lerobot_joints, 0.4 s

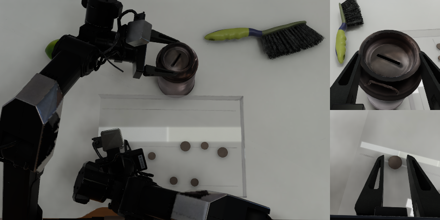R joints 75 135 -99 26 -38 50, 233 121 30, 68 18 -71, 25 -97 -1, 29. L joints -23 131 -107 16 -67 41, 406 -7 151, -10 -96 -26, -99 10 0, 67. Camera 103 1 876, 25 1 -97, 0 -100 -1
{"right_j1.pos": 74.8, "right_j2.pos": 134.7, "right_j3.pos": -99.2, "right_j4.pos": 26.4, "right_j5.pos": -38.5, "right_j6.pos": 50.2, "right_grip.pos": 30, "left_j1.pos": -22.6, "left_j2.pos": 131.5, "left_j3.pos": -106.7, "left_j4.pos": 15.6, "left_j5.pos": -67.4, "left_j6.pos": 40.6, "left_grip.pos": 70}

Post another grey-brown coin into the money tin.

{"right_j1.pos": 74.9, "right_j2.pos": 135.1, "right_j3.pos": -97.0, "right_j4.pos": 23.7, "right_j5.pos": -38.7, "right_j6.pos": 49.9, "right_grip.pos": 29, "left_j1.pos": -22.6, "left_j2.pos": 131.5, "left_j3.pos": -106.7, "left_j4.pos": 15.6, "left_j5.pos": -67.4, "left_j6.pos": 40.6, "left_grip.pos": 62}
